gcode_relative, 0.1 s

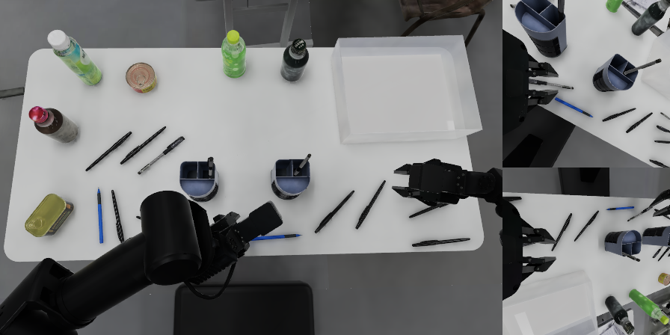R 425 -362 119, 23 34 -91, 97 -16 18, 29. L 338 12 80, 28 -22 -93, -85 -51 -13, 29. Camera 302 6 847, 22 -4 -98, -4 -100 3

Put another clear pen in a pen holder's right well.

T1 G91 G1 X-1.3 Y-9.8 Z-4.0 A-2.8 B1.3 C2.0 S29.8
T2 G91 G1 X-1.2 Y-0.7 Z-0.4 A2.2 B2.7 C-1.2 S30.1
